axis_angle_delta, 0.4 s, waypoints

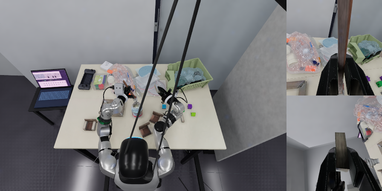R 439 -122 292, 80 60 -4, -17 15 -97, 17. L 429 58 329, 93 -30 -22, -23 -93 27, 7. Camera -97 -40 1034, 55 1 -84, 0 -100 -1

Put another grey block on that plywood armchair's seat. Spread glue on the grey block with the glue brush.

right position: -0.5 -3.0 -3.7; rotation: -0.94 -0.28 -0.21 28.7; gripper: 0.0
left position: 0.0 0.0 -5.5; rotation: 0.42 0.76 0.49 4.6; gripper: 0.0
